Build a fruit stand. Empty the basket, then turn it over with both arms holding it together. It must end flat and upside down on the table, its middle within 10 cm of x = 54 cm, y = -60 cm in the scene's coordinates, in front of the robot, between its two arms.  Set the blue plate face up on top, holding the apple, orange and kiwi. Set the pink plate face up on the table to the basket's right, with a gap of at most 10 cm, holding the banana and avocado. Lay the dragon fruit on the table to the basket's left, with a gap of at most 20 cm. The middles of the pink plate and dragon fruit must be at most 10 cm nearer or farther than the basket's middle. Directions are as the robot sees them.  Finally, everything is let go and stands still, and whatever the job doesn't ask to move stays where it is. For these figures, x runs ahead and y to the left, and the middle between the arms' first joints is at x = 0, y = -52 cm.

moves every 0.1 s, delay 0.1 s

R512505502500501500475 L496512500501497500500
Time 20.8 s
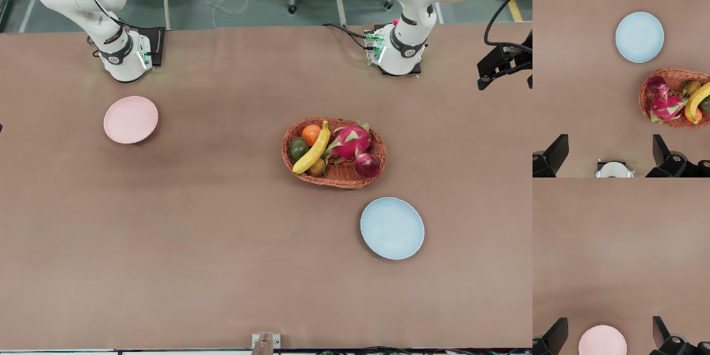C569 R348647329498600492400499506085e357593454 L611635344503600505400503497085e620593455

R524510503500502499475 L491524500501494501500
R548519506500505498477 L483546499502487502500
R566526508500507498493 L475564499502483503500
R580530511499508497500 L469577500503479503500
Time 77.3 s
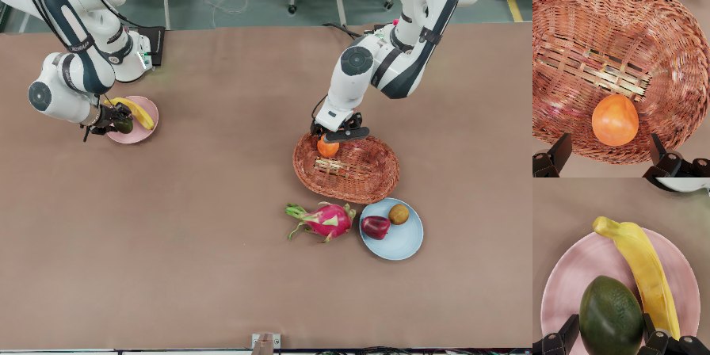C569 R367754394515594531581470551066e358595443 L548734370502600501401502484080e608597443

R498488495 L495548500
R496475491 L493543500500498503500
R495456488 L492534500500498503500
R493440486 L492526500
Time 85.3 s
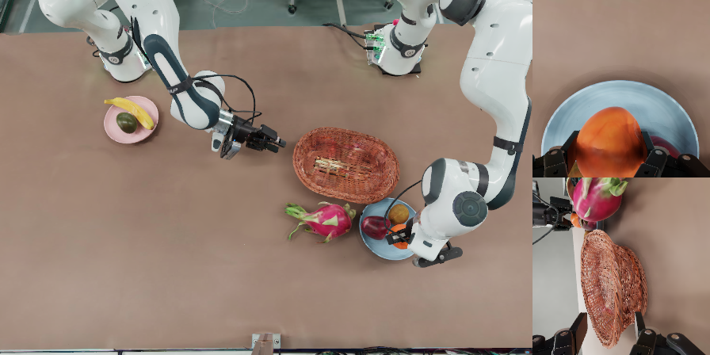C569 R508739364589542481459591509050e403617425 L598751292498600502404499470063e618631397

R501503499 L507516490
L504512493
R498497499 L502506495
R498497500 L500500498
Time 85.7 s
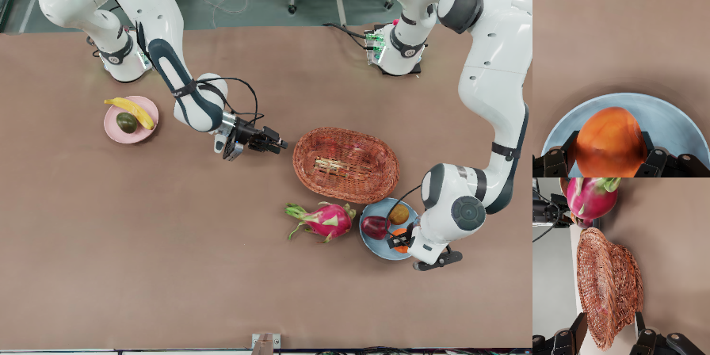C569 R509741364588543481458590509050e405619424 L600755290499600501404499472063e618633395

R497497500 L500496500
R497497500 L500497502
R498497500 L500498503
R498497500 L500499503
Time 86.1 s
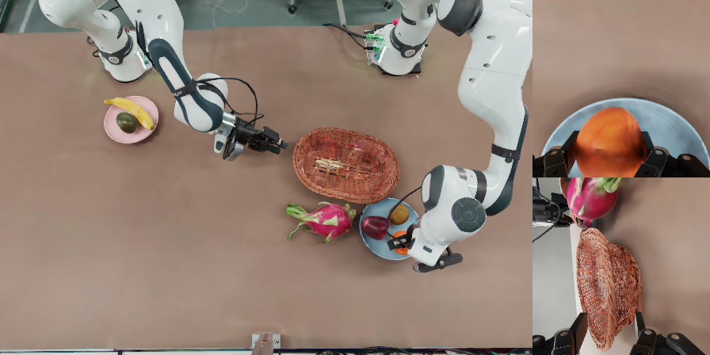C569 R509741364588543481458590509050e405619424 L600755289499600500404499472063e618634394

R498497500 L500499503
R498497500 L500499503
R498497501 L500499503
R498497501 L500499503
R498498501 L500499503
R498499501 L500499503
R498500502 L500499503
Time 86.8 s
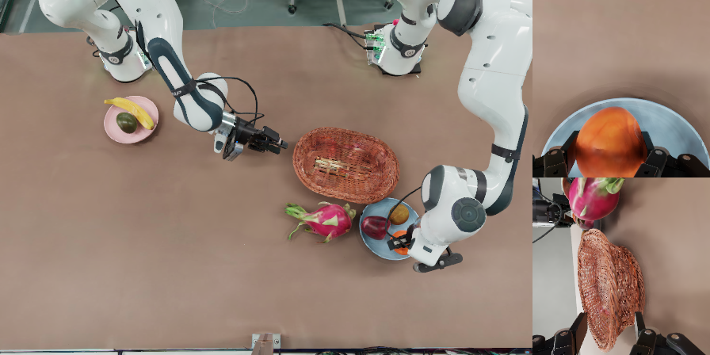C569 R509740363588543481458590509050e404619424 L600755289499600500404499472063e618634394

R498500502 L500499503
R498500502 L500498503
R499500502 L500498503
L500498502
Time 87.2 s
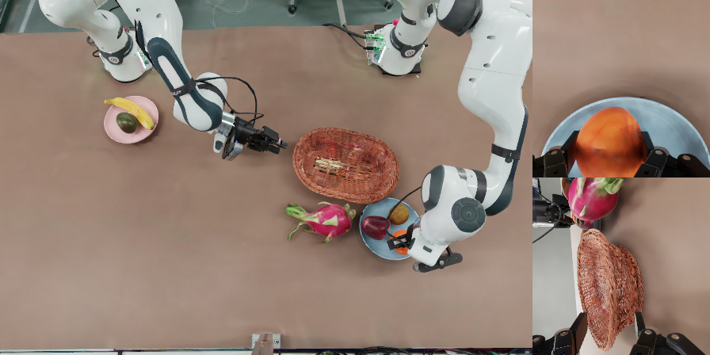C569 R509741364588543481458590509050e404619424 L600755289499600500404499472063e618634394

L500498502
L500498502
hold
hold
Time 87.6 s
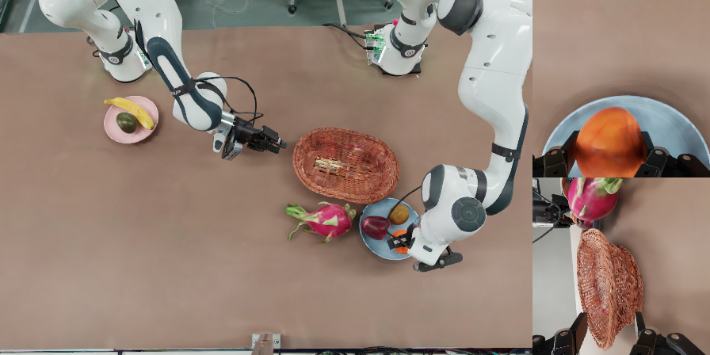C569 R509740364588543481458590509050e404618425 L600755289499600501404499472063e618634395

hold
hold
hold
hold
R510504498 L500501499500500500514
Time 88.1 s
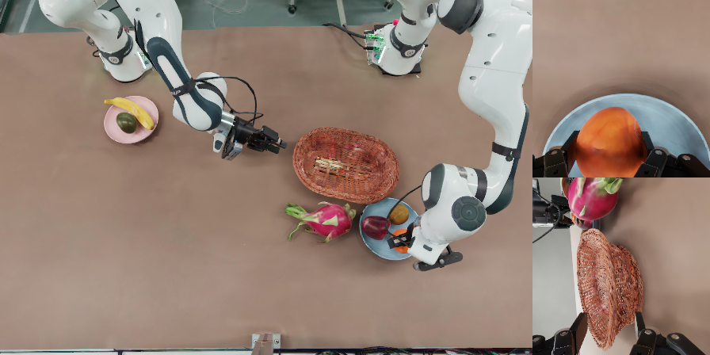C569 R509740364588543481458590509050e404618425 L600755290499600501404500472063e618633395

R519509495 L500501499500500500514
R527513493 L500501499500500500514
R533517491500501499500 L500501499500500500508
R533522491 L500486499
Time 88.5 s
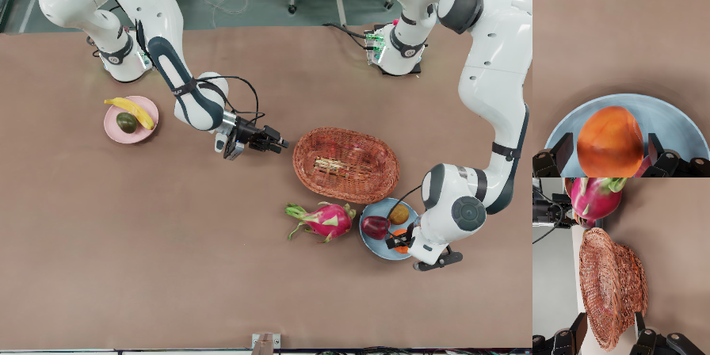C569 R511739364589542481459591509050e405619424 L600755290499600501404500472077e618633395

R530525491 L500472499
R525524491 L500446499
R521522490 L499425499
R516518491500501503500 L499424500
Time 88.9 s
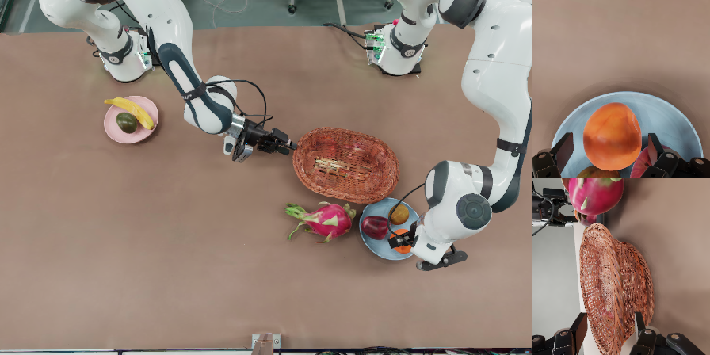C569 R517742363589541481461591509050e408623423 L600750289500600501404500472077e618631396

R512515493500502503500 L498431500
R510513495 L498459501
R508512496 L497483499
R508513496 L496500498
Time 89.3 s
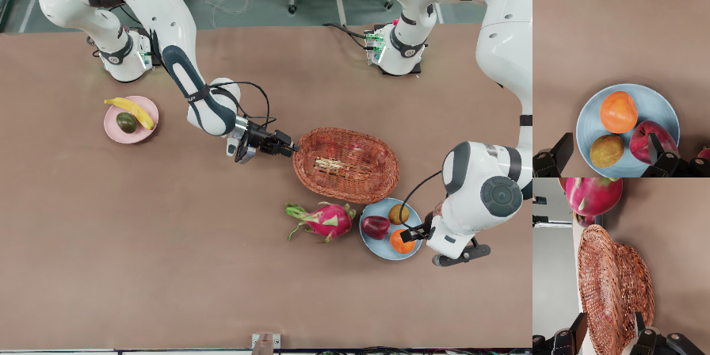C569 R519743362589541480460591509050e410625423 L601727290502600500404502472077e618622403

R507513496 L495507498501499503500
R507511496 L495507497501499503500
R506509497 L495506497500499503500
R504505498 L495505496
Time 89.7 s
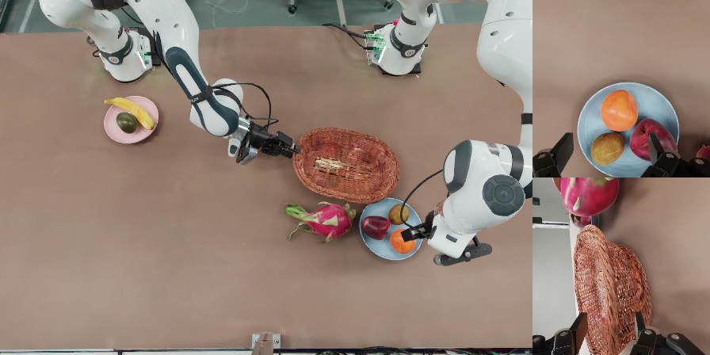C569 R520745361588543480459591510050e411627422 L601726290501600500404502472077e619621403

R501502498 L496503495
R499499499 L497501495
R498497500 L498499494
R498496500 L499499495
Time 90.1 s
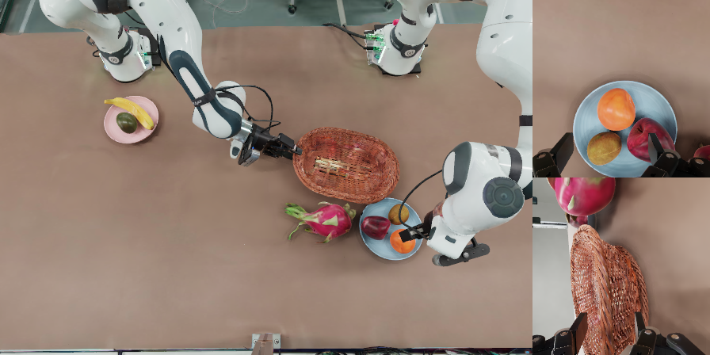C569 R521747361588543480458590510050e412628422 L600727290500600501404500471077e619622403

R498497500 L500499497
R498497500
R498497501
R498497501
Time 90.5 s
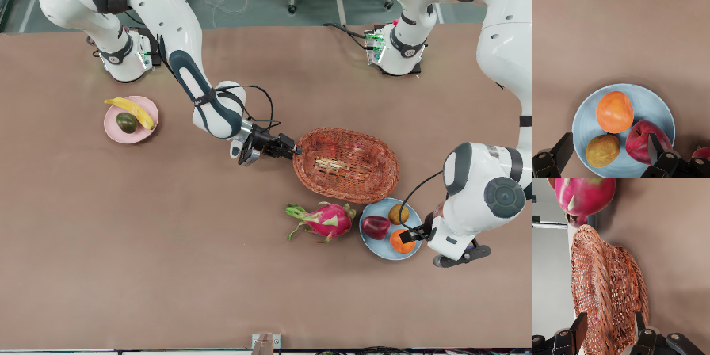C569 R521747361588543480458590510050e412628422 L600727289499600500404499471077e619622403

R498497501
R498497501
R498497501500500500460
R498497501500500500460
R498498501500500500460
R498499501501499500468
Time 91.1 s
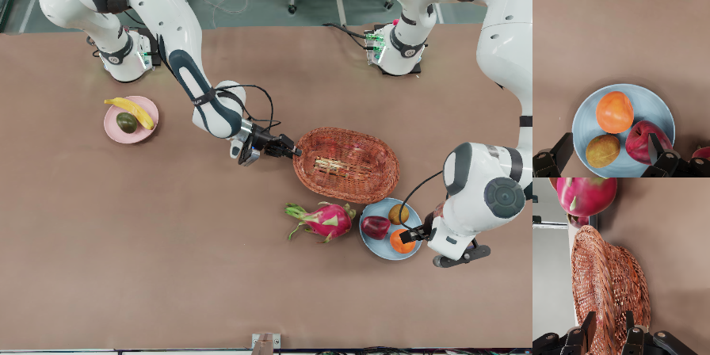C569 R521747361588543479458590510032e412628422 L600727289499600500404499471077e619622403

R498500502501499500483
R498501502501499500487
R499500502501499499487
R499500502501499499487
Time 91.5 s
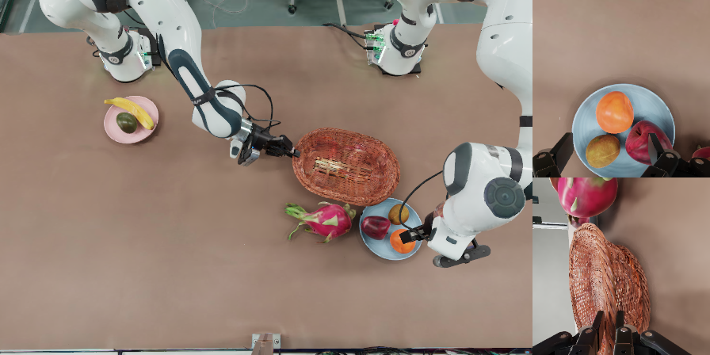C569 R521746360588543479458590510013e412628422 L600727289499600500404499471077e619622403

R499500502
R499500502
R500500502
R500500502
R501500502
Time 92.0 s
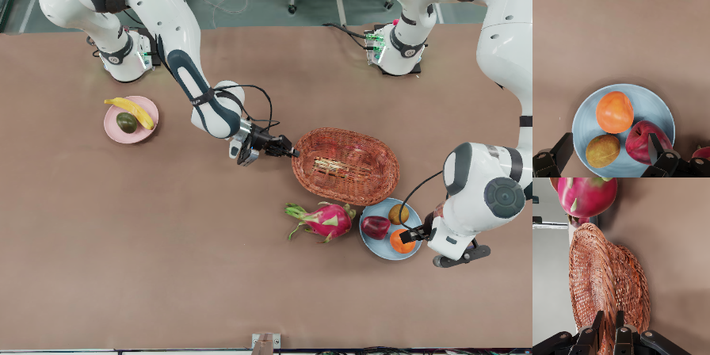C569 R521746360588543480458590509013e412628422 L600727289499600500404499471077e619622403

R501500502
R501500502
R502500502
R502500501
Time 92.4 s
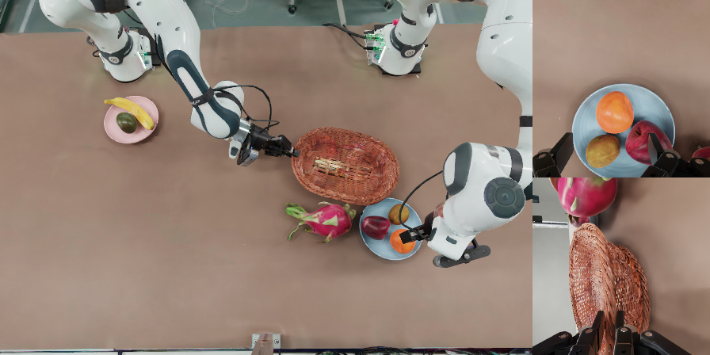C569 R520746361588543480459591509013e411628422 L600727289499600500404499471077e619622403

R502490501
R502479501
R501461500
R500444498
